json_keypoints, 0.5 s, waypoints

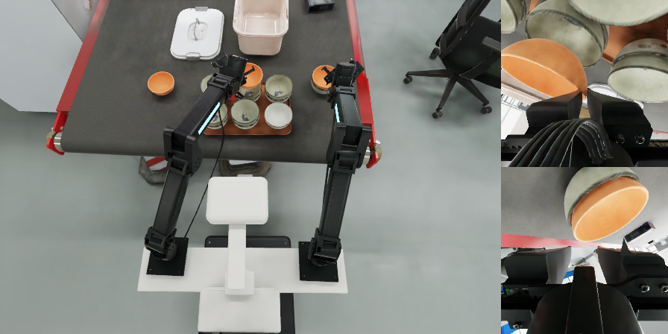R 675 -361 102, 77 -23 -59, 54 73 42, 34. L 634 54 144, 73 3 -69, -35 87 -33, 6. Camera -42 -40 937, 36 2 -93, 4 -100 -1
{"right": {"points": [582.5, -333.8, 173.0, 660.8, -381.2, 90.8, 690.1, -341.5, 113.8]}, "left": {"points": [547.0, 50.2, 226.5, 629.5, 65.1, 139.8, 638.7, 42.4, 148.4]}}

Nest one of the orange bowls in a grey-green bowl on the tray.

{"right": {"points": [593.1, -336.9, 151.2, 670.6, -385.6, 68.7, 700.9, -344.5, 92.0]}, "left": {"points": [543.6, 53.7, 196.4, 625.3, 64.8, 108.6, 632.5, 47.4, 115.4]}}
